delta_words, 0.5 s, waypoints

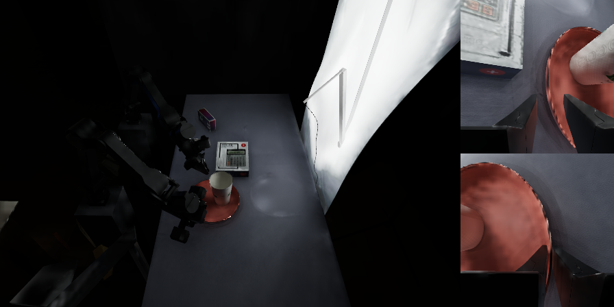R -107 822 521, 51 84 16, -33 37 -87, 3. L -100 791 724, 58 72 -39, -1 -47 -88, 23. Camera 849, 0 69 72, 100 1 0

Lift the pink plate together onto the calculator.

R right 0 tipaway 0 close 3 L right 33 down 30 near 19 tipaway 0 open 1
